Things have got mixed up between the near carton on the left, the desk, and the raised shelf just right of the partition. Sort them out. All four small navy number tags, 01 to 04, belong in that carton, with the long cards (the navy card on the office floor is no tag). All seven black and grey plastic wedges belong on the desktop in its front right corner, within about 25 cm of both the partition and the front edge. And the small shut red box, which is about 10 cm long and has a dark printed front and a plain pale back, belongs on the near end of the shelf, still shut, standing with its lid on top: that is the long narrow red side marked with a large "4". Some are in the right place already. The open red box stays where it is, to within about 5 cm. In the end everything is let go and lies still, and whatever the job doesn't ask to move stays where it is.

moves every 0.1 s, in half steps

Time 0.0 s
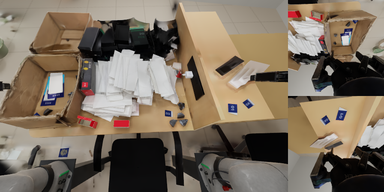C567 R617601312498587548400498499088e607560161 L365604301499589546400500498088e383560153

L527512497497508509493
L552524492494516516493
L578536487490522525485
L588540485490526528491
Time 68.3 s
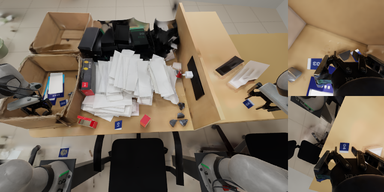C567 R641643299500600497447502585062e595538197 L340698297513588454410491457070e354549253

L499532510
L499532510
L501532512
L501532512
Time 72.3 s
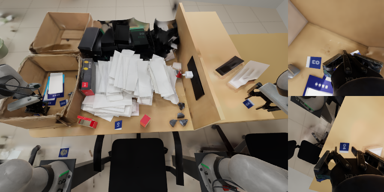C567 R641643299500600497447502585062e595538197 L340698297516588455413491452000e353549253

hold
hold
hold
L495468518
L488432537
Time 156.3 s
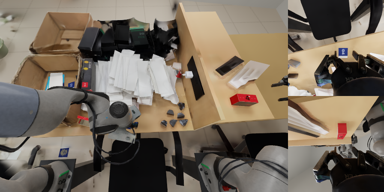C567 R643615302414550502496497400066e673588186 L476697280500600499402500517068e405547250

L510494508
L507494507
L503496505
hold
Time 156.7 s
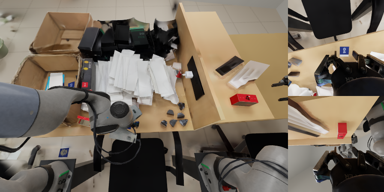C567 R643615302413549502496498400066e673589186 L478697281501600500401501517068e405547250

hold
hold
hold
hold
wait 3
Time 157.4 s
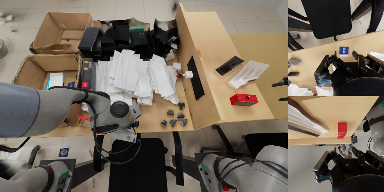C567 R643615302413549502497498400066e673589186 L477697281500600500401500517068e405547250

L501506502500500500492
L502510503500500500492
L504516507499500498492
L508520504
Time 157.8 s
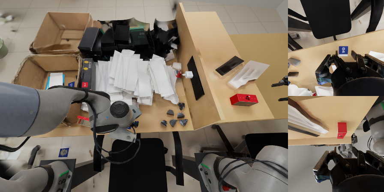C567 R643615302413549502496497400066e673589186 L477697282499600500402499518059e405547250

L509524503
L512528499
L515530497
L517532496
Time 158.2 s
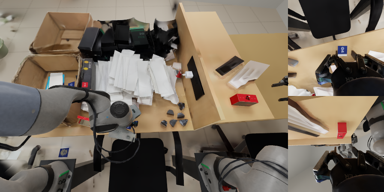C567 R643615302413549502496497400066e673589186 L476698282498600501402498518059e406547250

L519532497495498496500
L519534497495498496500
L519534497497500495500
L517534496497500495500
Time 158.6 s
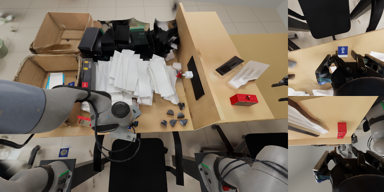C567 R643615302413549502496497400066e673589186 L476700282498600501402498518059e407548252

L518534495497500495500
L518532495496498493500
L519532497496498493500
L517536496496498493500
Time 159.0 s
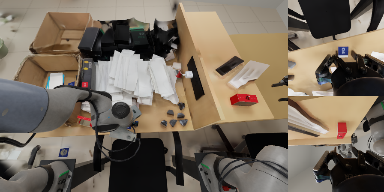C567 R643615302413549502496497400066e673589186 L476701282498600501402498518059e407549252

L500500500500500500500
L500500500
hold
hold
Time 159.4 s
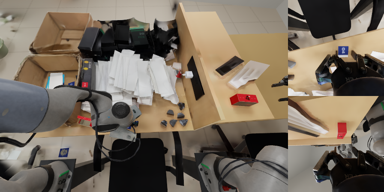C567 R643615302413550502496497400066e673589186 L476701283498600501402498518059e408549252

L502500499500500500460
L501500497500500500460
L501500497500500500460
L497506495498500501460
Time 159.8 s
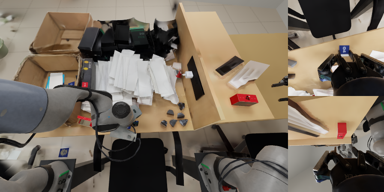C567 R643615302413550502496497400066e673589186 L477700283498600502402498518040e407549252

L497506495497500499460
L497506495497500499460
L497506495497500499460
L497506495
L497506495
L497506495
L497506495
L497462495
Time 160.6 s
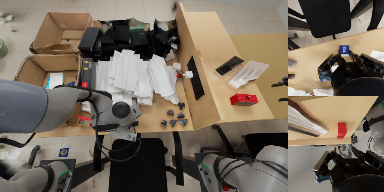C567 R643615302413550502496497400066e673589186 L476700283498600502402498517040e407548252

L497416495
L499416498
L497426507
L494448506507502500490
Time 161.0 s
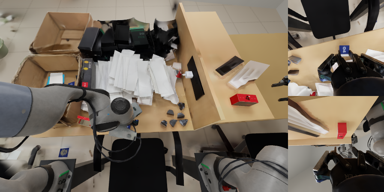C567 R643615302413550502496497400066e673589186 L476693283498600499401498517040e404545249

L496468501
L500478500
L503482501
L504484502
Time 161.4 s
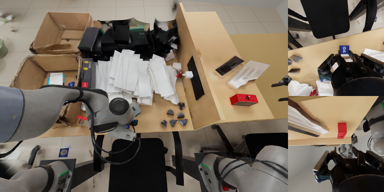C567 R643615302413550502496497400066e673589186 L476691282498600500402498517040e403544246

L504490502
L503494501
hold
hold
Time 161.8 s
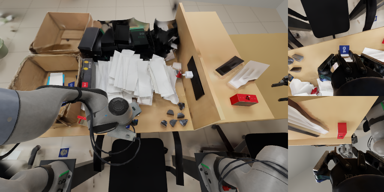C567 R643615302413550502496497400066e673589186 L476689283498600501402498518040e402543245

hold
hold
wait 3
L477480501
L454458499500502500490
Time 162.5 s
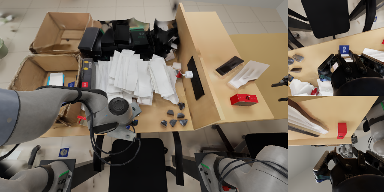C567 R643615302413550502496497400066e673589186 L476689282498600500402498517040e402543244

L421430507500506500490
L393408516503508501490
L372400527507510503490
L363398535509510503490
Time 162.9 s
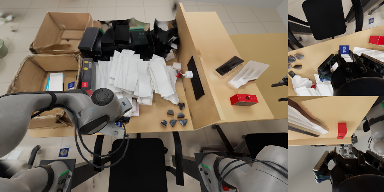C567 R643615302413550502496497400066e673589186 L464678284500600496402501522040e396537228

L363402540509510503490
L369406546508508502490
L373412551506508501490
L375418554506508501490
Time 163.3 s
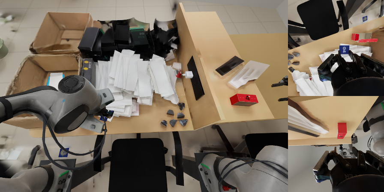C567 R643615302413550502496497400066e673589186 L445664290499600499404500527040e389534209

L387432551503508501490
L398442546503506501490
L409452541503506501490
L412456541501506502490
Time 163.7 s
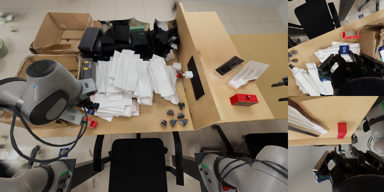C567 R643615302413550502496497400066e673589186 L431655296501600499405501530040e386535201

L411460542501506502490
L406460546502506503490
L402460551502506503490
L399462555502508506490
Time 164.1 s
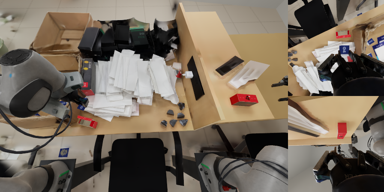C567 R643615302413550502496497400066e673589186 L420650301503600499406504533040e384535198

L396462557503508508490
L394468558501508509490
L393472559501508509490
L391478560501508509490
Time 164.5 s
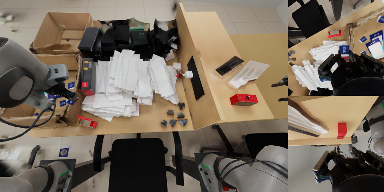C567 R643615302413550502496497400066e673589186 L407646307504600499407504537040e382535198

L389488561501508509490
L389498564499508510490
L390508566497508509490
L392524569497508509490
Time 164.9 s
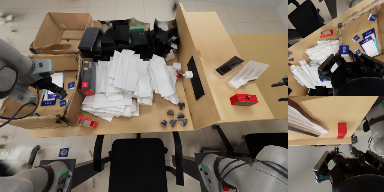C567 R643615302413550502496497400066e673589186 L394644312505600501409504541040e381535201

L395536574497506509490
L395546577497506509490
L401560579498506511490
L407570581498508511490
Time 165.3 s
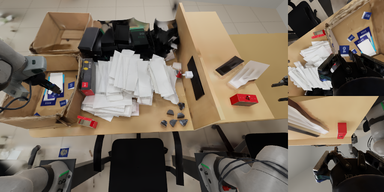C567 R643615302413550502496497400066e673589186 L383648319505600500410505543040e380534210

L412578577499508510490
L418586576499508510490
L423592572499506510490
L426594570498506511490
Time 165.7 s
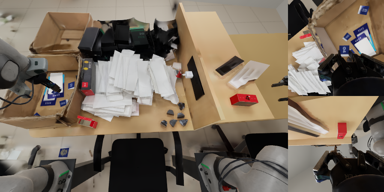C567 R643615302413550502496497400066e673589186 L376659326505600500411504546040e379534222

L430598568498506511490
L431600567498508511490
L434602563499508510490
L438608558499508510490
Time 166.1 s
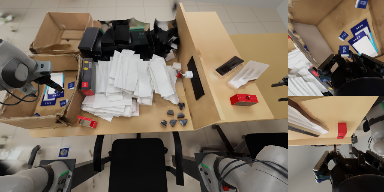C567 R643615302413550502496497400066e673589186 L370671332504600500412503548040e378537236

L442612553499506510490
L448608549498506508490
L457582540498504508490
L463574534499504506490
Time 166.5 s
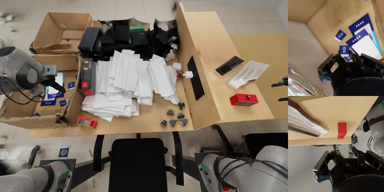C567 R643615302413550502496497400066e673589186 L366683335503600499413503549040e377541248

L468566528500504507490
L471564524502504506490
L474562522501504504490
L473556520
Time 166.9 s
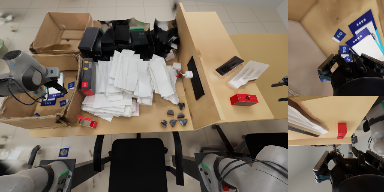C567 R643615302413550502496497400066e673589186 L365689336502600499413502549040e376544253

L476550521
L477546520
L482544519
L483544518
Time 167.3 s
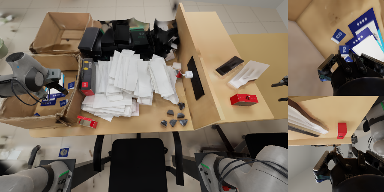C567 R643615302413550502496497400066e673589186 L364692337502600499413502549040e376545255

L483546518
L483542518
L483538518
L485532517
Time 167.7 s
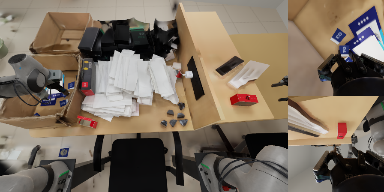C567 R643615302413550502496497400066e673589186 L364695337501600499413502549040e375546257

L485528517
L485526517
L485526517502502503517
L486524514499502503517
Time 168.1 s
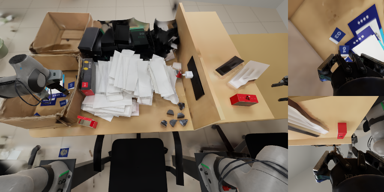C567 R643615302413550502496497400066e673589186 L363696338501600500413501549042e375547259

L489520509499502503517
L494510506499502503512
hold
L502494499
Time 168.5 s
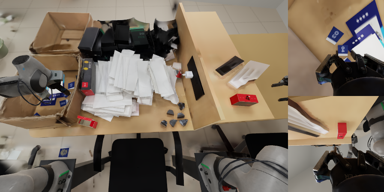C567 R643615302413550502496497400066e673589186 L362699339500600499414500551057e374549261

L502492496
L502492496
L502492496
L502492496
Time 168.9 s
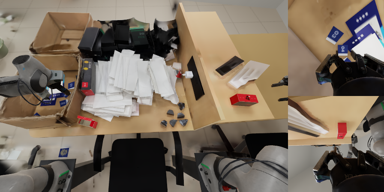C567 R643615302413550502496497400066e673589186 L362699339500600499414500551057e374549261

L502492496
L502492496
L501494494
L503496493
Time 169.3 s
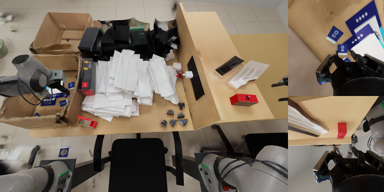C567 R643615302413550502496497400066e673589186 L362698340500600500414500550057e374549261

L502498492
L502500492
L502500492
L502500492
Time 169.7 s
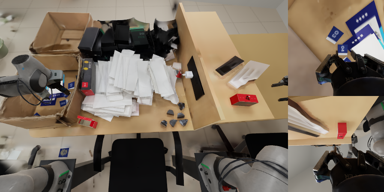C567 R643615302413550502496497400066e673589186 L362698339500600500414500550057e374549261

L501500494
hold
hold
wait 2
L500472500
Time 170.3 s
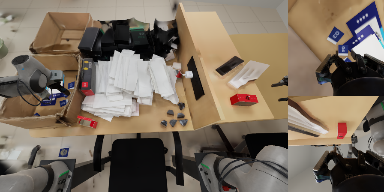C567 R643615302413550502496497400066e673589186 L362698339500600500414500550057e374548260

L500446500
L505430516506510494500
L513424530511520488500
L520442544517530482500
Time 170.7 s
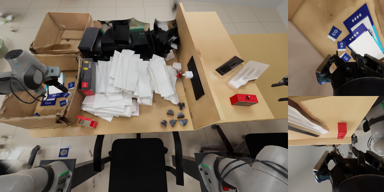C567 R643615302413550502496497400066e673589186 L364689342501600503416500555057e374545255

L523464552519536478500
L523484559522538476500
L524494568525540476500
L523496578528538477506
